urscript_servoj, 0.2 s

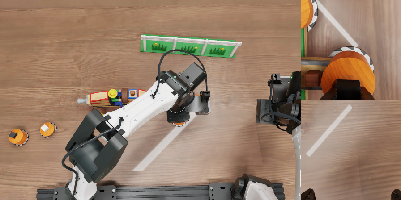R joints -17 66 57 -63 -3 -13, 238 -322 167, 34 -10 -93, -8 -99 8, 58. L joints -48 114 88 -56 9 42, 257 -66 82, -4 -22 -97, -100 0 4, 17. Camera 20 38 903, 33 -1 -94, -2 -100 0
servoj([-0.3034, 1.1436, 0.9885, -1.0916, -0.0458, -0.2342]) # right
rq_move(96) # right
servoj([-0.8302, 1.9917, 1.5326, -0.9846, 0.1542, 0.7259]) # left
rq_move(208) # left

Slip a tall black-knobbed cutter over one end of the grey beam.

rq_move(98) # right
servoj([-0.8258, 1.9800, 1.4792, -0.9262, 0.1447, 0.7327]) # left
rq_move(255) # left
